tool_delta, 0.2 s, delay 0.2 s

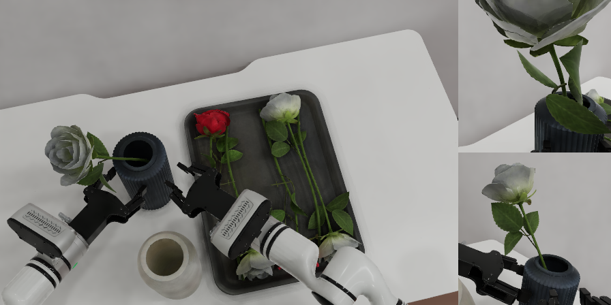R -85 841 294, -75 31 59, 56 -17 81, 31. L -186 882 297, 48 34 81, 86 0 -51, 60. Camera 1039, 0 93 38, 100 0 0

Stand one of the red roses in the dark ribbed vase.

R460511488487461524501 L500500500500500500500
